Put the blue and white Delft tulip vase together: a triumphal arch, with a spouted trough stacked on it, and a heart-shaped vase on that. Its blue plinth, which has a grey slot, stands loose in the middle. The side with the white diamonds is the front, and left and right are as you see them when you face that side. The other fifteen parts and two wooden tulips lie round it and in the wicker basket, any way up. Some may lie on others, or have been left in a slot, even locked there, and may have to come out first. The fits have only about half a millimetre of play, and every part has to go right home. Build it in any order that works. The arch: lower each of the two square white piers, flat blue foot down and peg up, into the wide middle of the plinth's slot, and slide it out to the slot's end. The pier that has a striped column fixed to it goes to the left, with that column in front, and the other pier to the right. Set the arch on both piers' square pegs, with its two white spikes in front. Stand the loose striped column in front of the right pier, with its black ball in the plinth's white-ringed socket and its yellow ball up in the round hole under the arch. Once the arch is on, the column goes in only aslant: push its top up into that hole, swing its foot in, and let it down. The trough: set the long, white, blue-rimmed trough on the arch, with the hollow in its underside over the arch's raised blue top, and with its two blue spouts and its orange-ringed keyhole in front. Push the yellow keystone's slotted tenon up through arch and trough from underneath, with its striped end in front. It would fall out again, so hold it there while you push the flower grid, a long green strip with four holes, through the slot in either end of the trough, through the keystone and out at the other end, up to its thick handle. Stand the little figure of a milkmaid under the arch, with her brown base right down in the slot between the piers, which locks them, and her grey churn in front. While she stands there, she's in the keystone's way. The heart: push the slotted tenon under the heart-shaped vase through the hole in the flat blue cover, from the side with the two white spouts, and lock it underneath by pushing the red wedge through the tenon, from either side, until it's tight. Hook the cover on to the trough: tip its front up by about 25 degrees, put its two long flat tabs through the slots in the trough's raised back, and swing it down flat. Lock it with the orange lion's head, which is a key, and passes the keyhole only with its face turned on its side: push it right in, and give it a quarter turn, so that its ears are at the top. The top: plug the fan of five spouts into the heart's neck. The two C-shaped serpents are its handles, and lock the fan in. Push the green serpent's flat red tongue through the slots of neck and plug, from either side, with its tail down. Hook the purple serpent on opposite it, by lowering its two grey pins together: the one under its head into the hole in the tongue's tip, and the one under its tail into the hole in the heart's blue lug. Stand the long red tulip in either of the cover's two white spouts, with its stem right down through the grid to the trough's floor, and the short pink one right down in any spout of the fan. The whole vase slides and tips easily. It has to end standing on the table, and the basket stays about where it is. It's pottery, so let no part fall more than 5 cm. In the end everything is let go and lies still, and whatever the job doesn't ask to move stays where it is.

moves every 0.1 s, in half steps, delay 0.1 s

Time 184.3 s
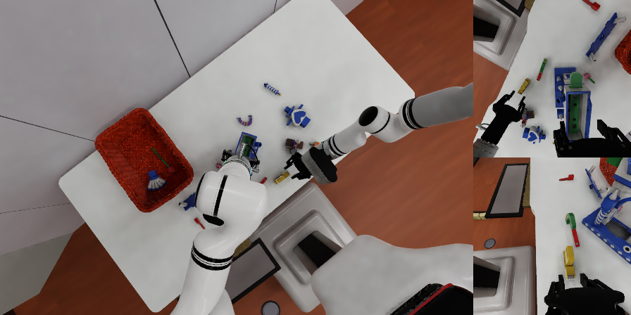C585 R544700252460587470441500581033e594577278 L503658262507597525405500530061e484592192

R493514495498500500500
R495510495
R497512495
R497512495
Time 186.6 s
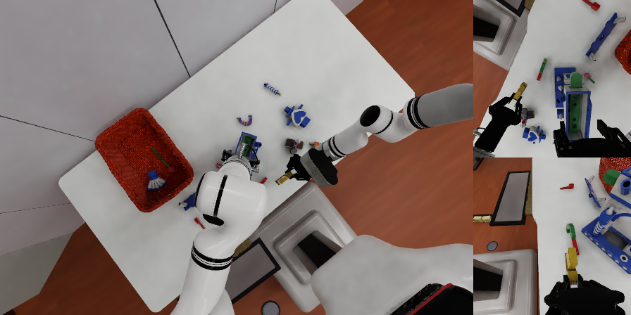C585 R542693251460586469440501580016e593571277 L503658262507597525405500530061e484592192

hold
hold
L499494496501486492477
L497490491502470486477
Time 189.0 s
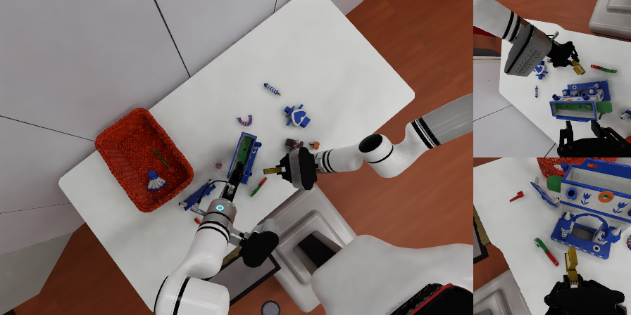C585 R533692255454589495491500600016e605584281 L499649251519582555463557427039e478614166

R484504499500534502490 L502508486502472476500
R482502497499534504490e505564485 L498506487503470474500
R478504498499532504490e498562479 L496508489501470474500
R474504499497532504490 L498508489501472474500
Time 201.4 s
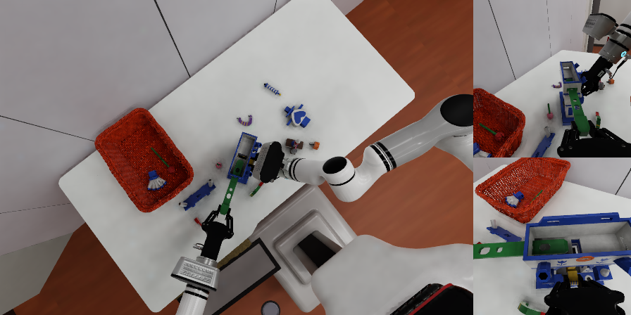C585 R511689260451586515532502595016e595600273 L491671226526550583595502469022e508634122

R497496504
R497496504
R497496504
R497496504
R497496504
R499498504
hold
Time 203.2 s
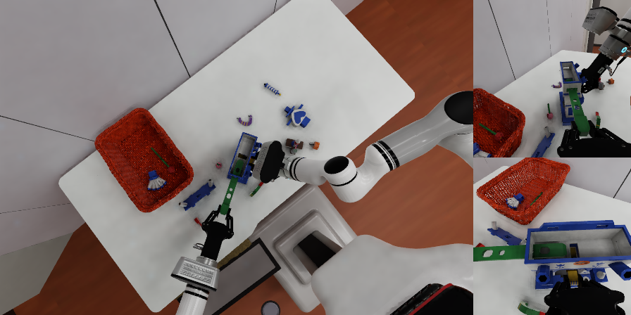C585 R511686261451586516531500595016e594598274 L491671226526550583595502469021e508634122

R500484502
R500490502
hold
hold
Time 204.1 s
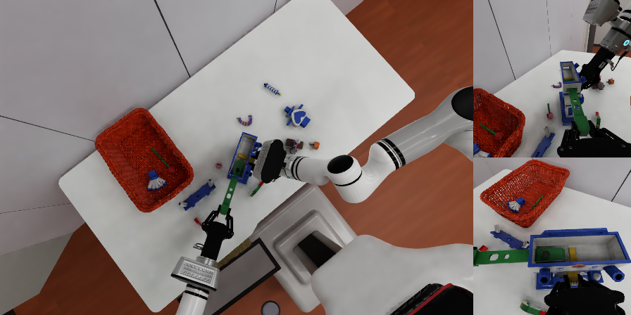C585 R511682261451586516532501595016e595595275 L491671226526550583595502469021e508634122

R500488500
R500486500
R500492500
hold
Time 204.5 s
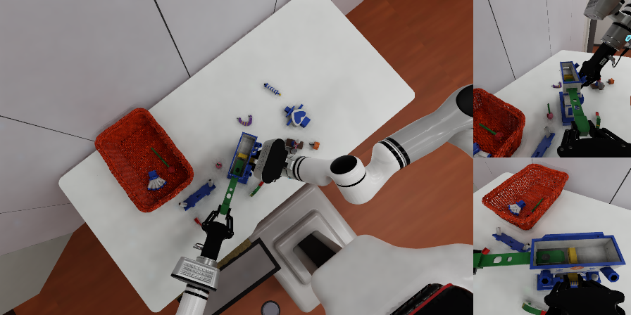C585 R511680261451585516532501595016e595594275 L491671226526550583595502469021e508634122

hold
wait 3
L503500507
L504500513
L504500513
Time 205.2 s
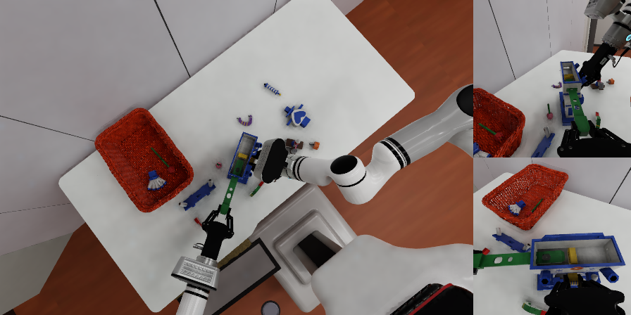C585 R511680261451586516532501595016e595594275 L491672227526550583595502469022e508634123

L504500513
L505500515
L505500515
L503500509
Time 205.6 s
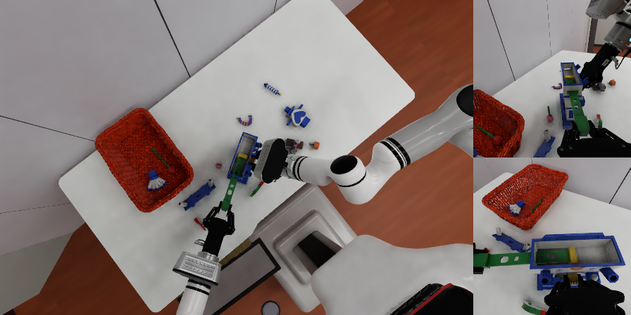C585 R511680261451586516532501595016e595594275 L492672229526550583595502469021e508635124

L501500504
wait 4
L503500509
L503500515
L506498521
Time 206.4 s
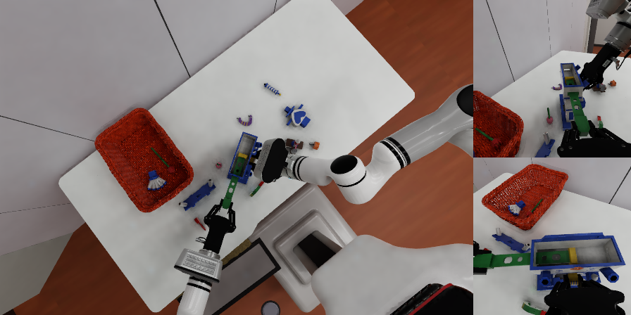C585 R511680261451585516532501595016e595594275 L493672231526550583595502469021e508635125

L509498528
L510498532
L510500532
L510500532
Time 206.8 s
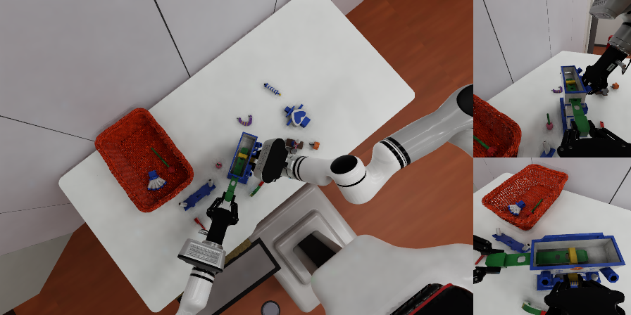C585 R511680261451585516532501595016e595594275 L494672236526550583595502469021e508637128

L508498532
L506498521
L505498517
L505500517
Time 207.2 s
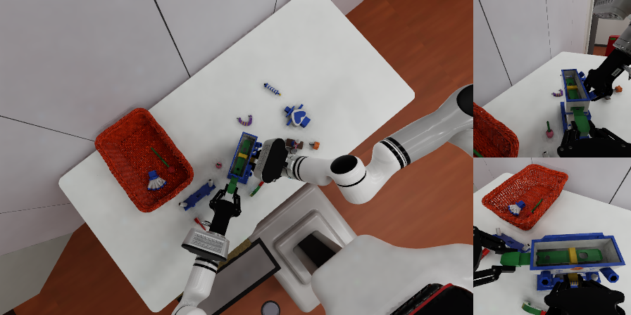C585 R511680261451585516532501595016e595594275 L496672241526550583595502469021e507637132

L505500517
L503498515
L503498515
L503500515
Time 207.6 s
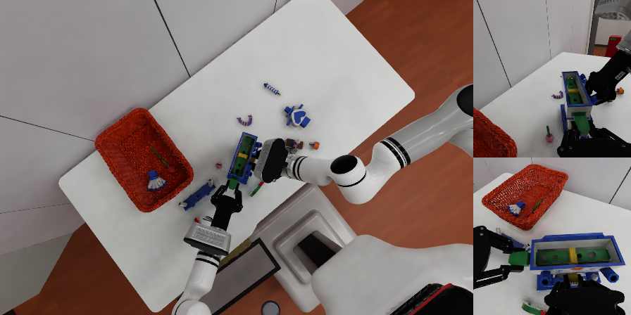C585 R511680261451585516532501595016e595594275 L497672245526550583595502469022e507638134

L503500515
L503500509e490496498
L501498504e491494494
hold
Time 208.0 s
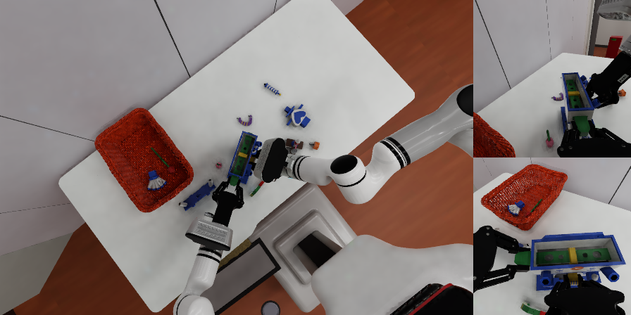C585 R511680262451585517532500595016e595594275 L498672247526550583595502469022e506638135

hold
hold
L500500500500500500519
L500500500500500500519
L500500500500500500515
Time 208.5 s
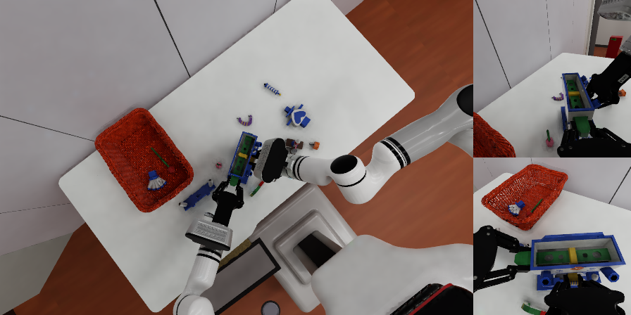C585 R511680261450585516532501595016e595594275 L498672247526550583595502469036e505638135

R499500504
hold
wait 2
L498494489
L494486479
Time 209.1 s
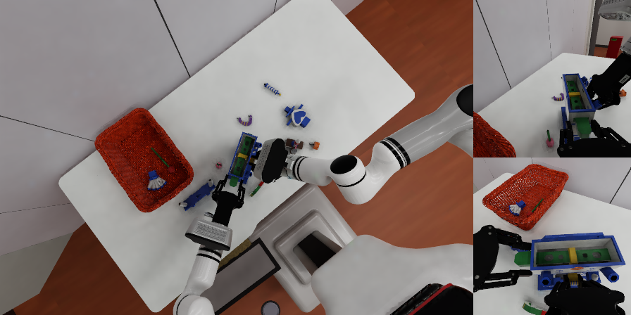C585 R510680261451586516532501595016e595594275 L498671246526550583595502469039e505637134

L489486472
L490490474
L492492478
L493492484
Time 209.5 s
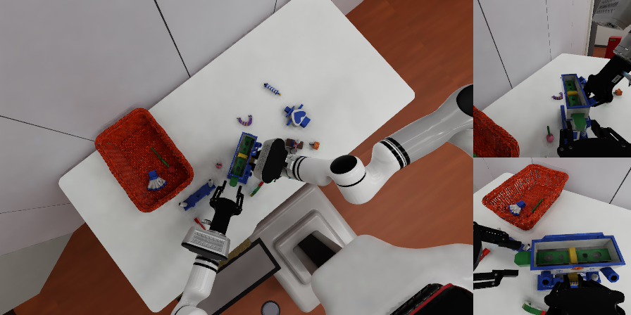C585 R510680261451586516532501595016e595594275 L496669242526550583595502469039e505636131

L495494485
L497494485
L495494485
L494494487
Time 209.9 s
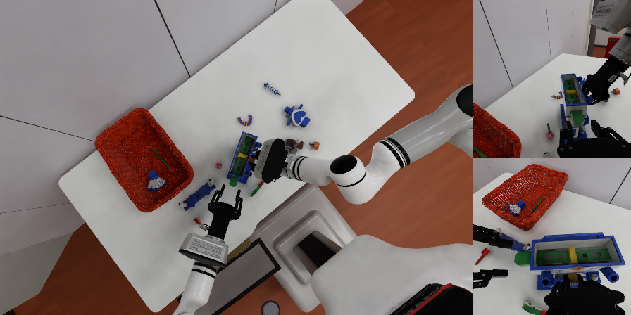C585 R510680261451586516532501595016e595594275 L496667239526550583595502469039e504635129

L496496491
L499498496
hold
hold
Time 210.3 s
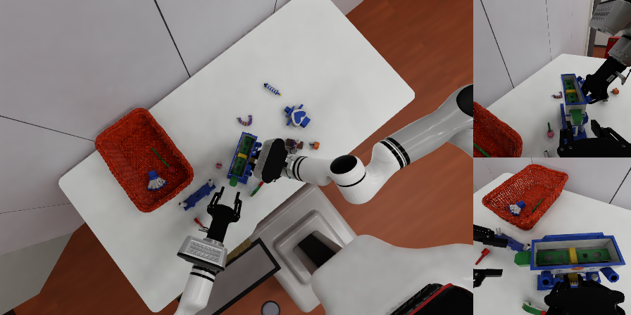C585 R510680261451586516532501595016e595594275 L495666238526550583595503469039e504635128

hold
R500500500498500500519
R500500500498500500519
R502500500500502500515
R506502501
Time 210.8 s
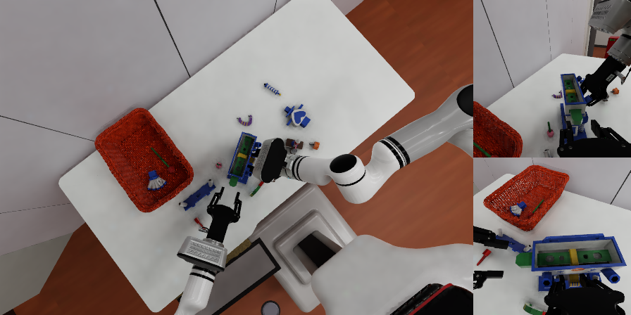C585 R510679261450585516532501595033e595594275 L495666238526550583595502469039e504635128

R504504499
R505504497
R504504499
R511492496
R518482493
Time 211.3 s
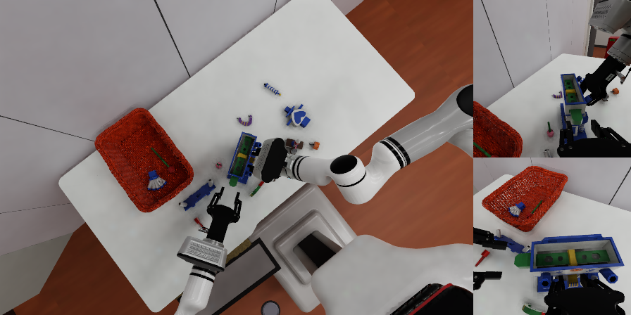C585 R510679261450585516532501595033e595593275 L495666238526550583595502469039e504635128

R527462495
R536450494
R524468500
R511494504
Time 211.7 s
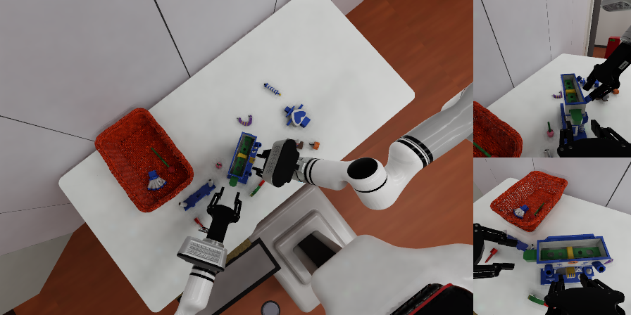C585 R515671259450585516532501595033e597589277 L495666238526550583595502469039e504635128

R508504501
R506504499
R506504501
R506504501
R506504501
R506504501
R506504501
R504502501
hold
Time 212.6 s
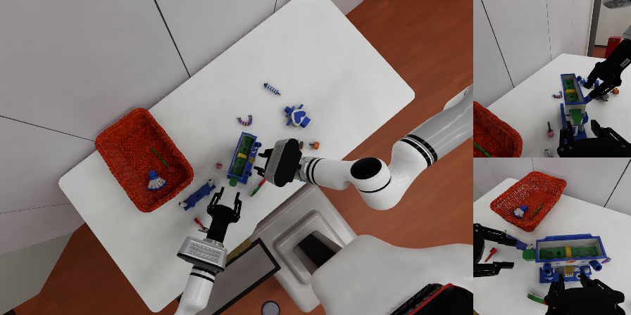C585 R515670260450585516532501595033e598588278 L495666238526550583595502469039e504635128

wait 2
R519500518509486497495 L518494501492496488500
R537500533517474495495 L536486502482490474500
R544500547521474496500 L546482504480492476500
R543500544521472496500 L544484506482494478500
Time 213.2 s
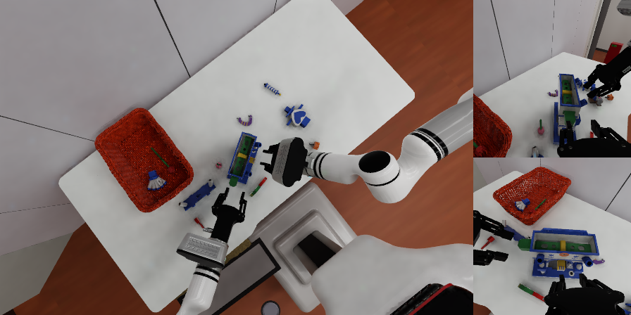C585 R520671264450585517520492598030e603585280 L500665238528554580596486475039e503635129

R543500544521472496500 L544486506482494478500
R541498544521472496500 L544488506482492476500
R543498542521472496500 L544490506482490478500
R543498544521472496500e554484506 L546492506480490478500
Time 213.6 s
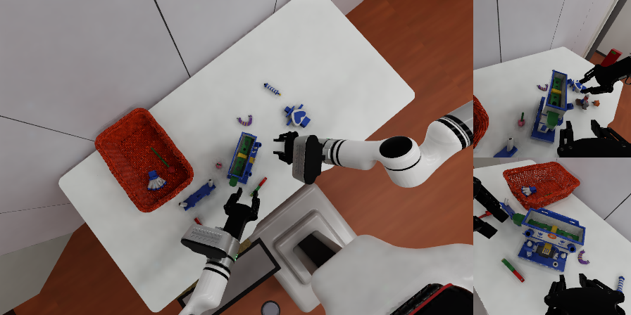C585 R529671272449584519497476597029e612580282 L509662238533559574593465487039e500634133

R543498544521474494500e553484501 L548494507480492478500
R545500543521474494500 L548498507480490478500
R544500540521472496500 L548504507480490478500e507512540
R545500545521474494500 L548506507481490480500e511512541
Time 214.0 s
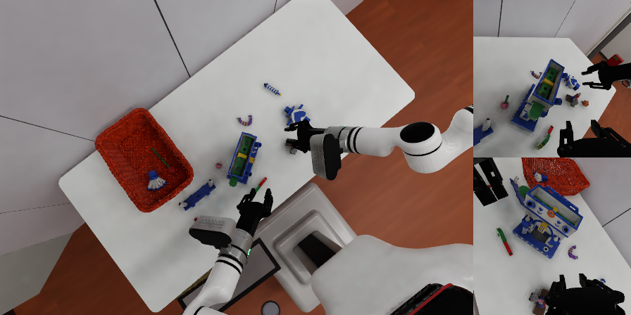C585 R538671281449583522475461589029e622575283 L518662239538565566585448503039e498635140

R543498544521472494500 L547510509480488478500
R541498542521472494500 L548516507479488480500
R545498545523474494500 L548528507477488480500
R543498542523474494500 L548534507477488480500
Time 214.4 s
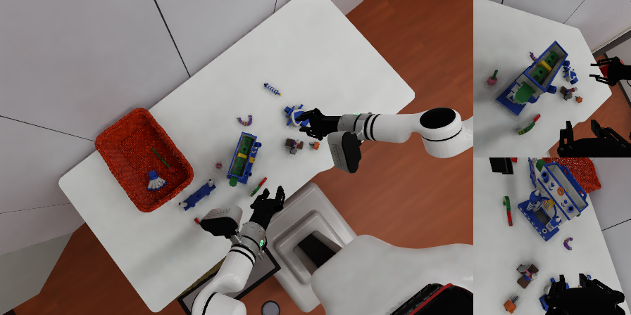C585 R547670289448582524455449574029e630570281 L527666239542569560574437521039e500637147

R543500542522474492500 L546546506477486482500
R541500542522474492500 L546554504477486482500e513506508
R526498527513484496500 L532536504486492487500e494498499
R520502524513486496500 L522538504488492490500
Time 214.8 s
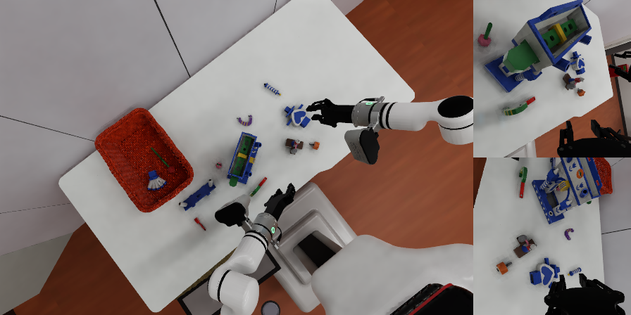C585 R555670297447581527440442555029e636566279 L536675240546572552562432539039e504639150

R519500528518476493500 L531552506480486486500
R520502524513484494500 L530540503484490489500
R508500524515482495500e509502497 L516512503497498495500e480492498
R506504523520474491500 L504502503e467486492
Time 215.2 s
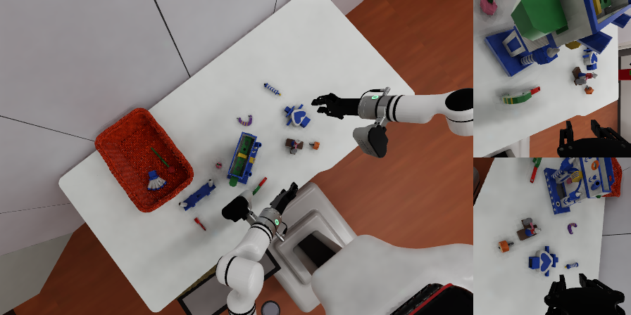C585 R559671302447580528431440540029e638565279 L541683240548573548554432550039e506639152

R501508527522476492500 L492502501
R492508523522472492500 L496500501
R483512517522472492500
R474510518522472492500 Le478488500
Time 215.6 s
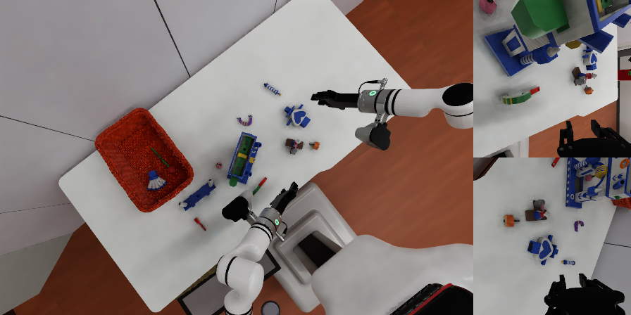C585 R558672309446578532421440512029e637566279 L541683240548573548554432550039e502637150

R469510513522472490500 Le474486499
R469508515522472490500 L495500503
R467512514522472490500
R469514515522472490500
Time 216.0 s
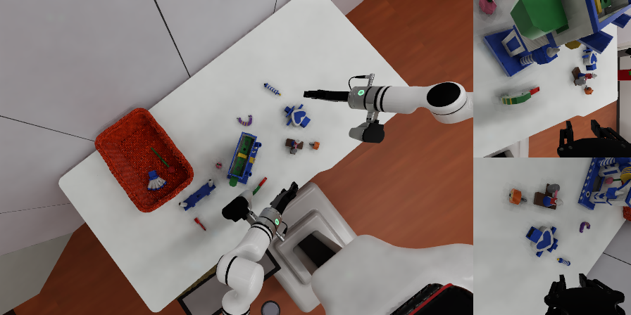C585 R554674312446577533416446489029e632568281 L541683240548573548554432549039e499636150

R467518512522472490500
R469522515522472490500 Le486492501
R469528513522472490500 Le484490501
R469532513522472490500 L496502499
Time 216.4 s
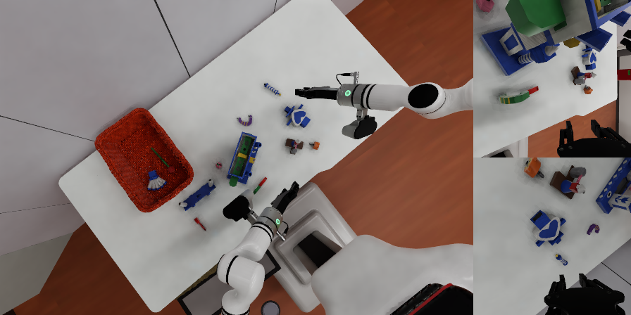C585 R548678316445576536417457464029e626572282 L542683240548573548554432549039e498636150

R470536511523472488500
R470540511523472488500
R468540510523472488500
R472542511523472488500
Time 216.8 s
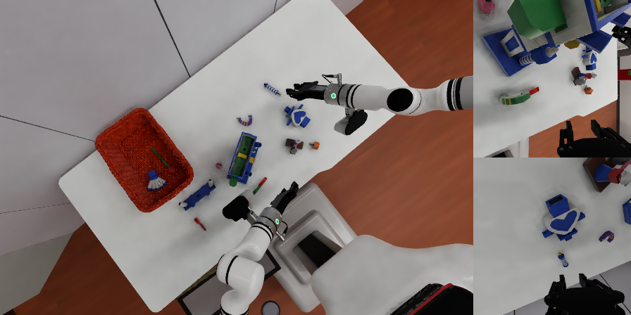C585 R542686321444574538425475439029e619581282 L541683240548573548554432549039e497635150

R472540509520476489500
R477536506516480491500 Le489494502
R482530501512482492500 Le487492502
R490518498507490497500
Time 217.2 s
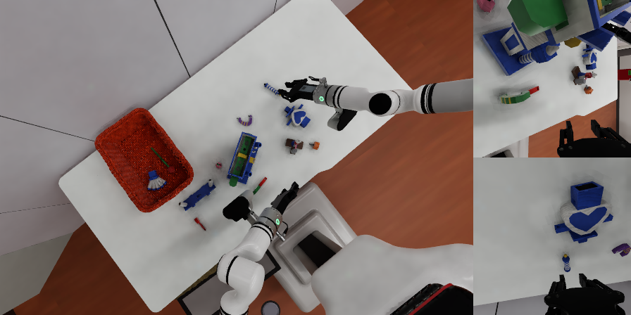C585 R538691324444573539433488427029e614587282 L541683240548573548554432549039e496635150

R490514498507492497500
R492516501507492495500
R489514502507492495500
R488514500507490497500
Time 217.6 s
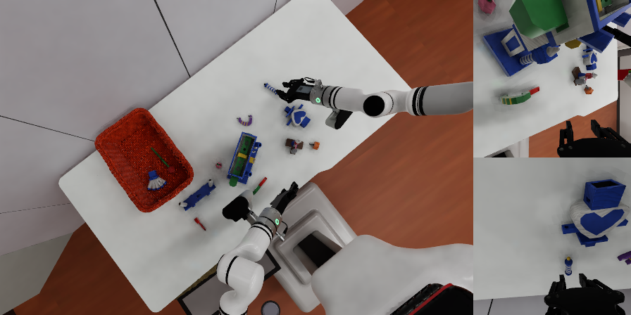C585 R536694325443572540437494423029e613591281 L541683240548573548554432549039e496634149

R488514500507490497500
R494516499505492495500
R492512497505494497500
R494506497
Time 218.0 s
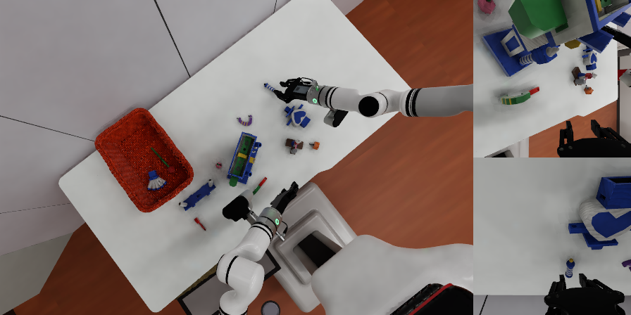C585 R535696326443572540442499419029e611594280 L541683240548573548554432549039e496634150

R497504495
R498504498
R498504498
R499502496
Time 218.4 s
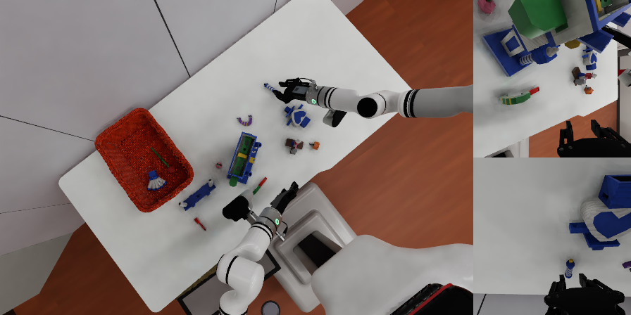C585 R534697326443571541442500418029e611595279 L541683240548573548554432549039e496634150

R499502496
R499502496
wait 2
R491512503498498502500
R487520506496498501500
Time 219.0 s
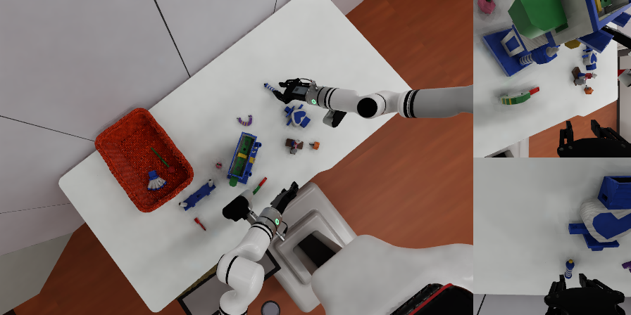C585 R533697326442571540442500418029e611596279 L541683240548573548554432549039e496634150

R491526503494498499500
R490522498
R494516499
R494514497
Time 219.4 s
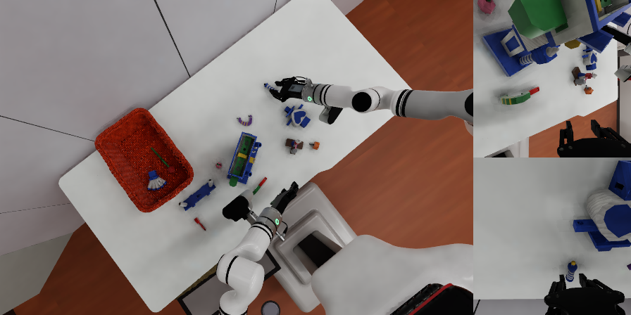C585 R531701328442572538443498418029e611602277 L541683240548573548554432549039e496634150

R492512501
R492514501
R490516498
R494512497
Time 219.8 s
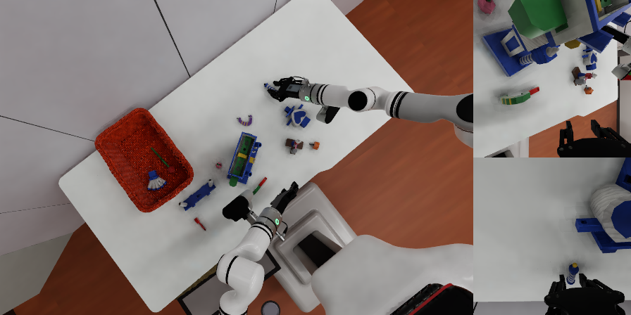C585 R530702329442572538443498418029e610605275 L541683240548573548554432549039e496634150

R497508493
R501504496
R500504498
hold
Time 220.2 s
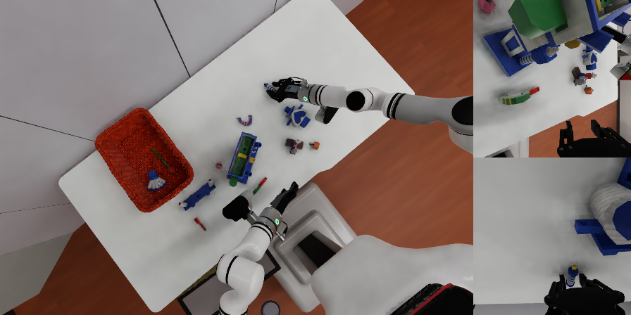C585 R529703328442572538443497418029e609606274 L541683240548573548554432549039e496634150

R501502496
R499502496
hold
hold
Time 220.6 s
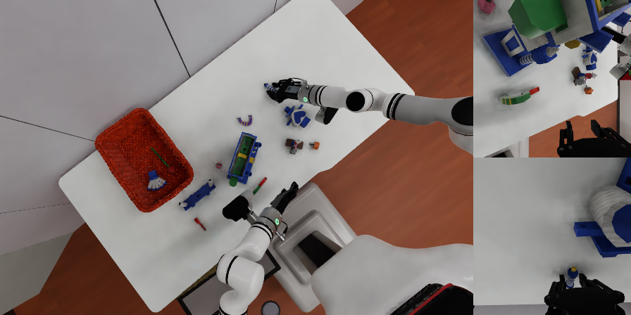C585 R530703328442572538443497418029e609606274 L541683240548573548554432549039e496634150

hold
hold
R498500498500500502493
R498500498500500502493
R505506497498500500486
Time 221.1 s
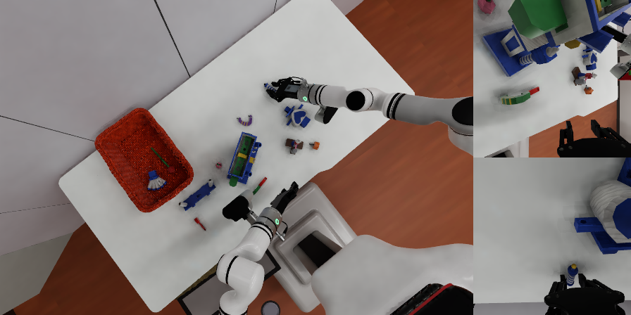C585 R529703329441571538443497418025e609607274 L541683240548573548554432549039e496634150

R503504496498500500486
R502502498500500500489
R502502500500500500492
R502502500500500500495
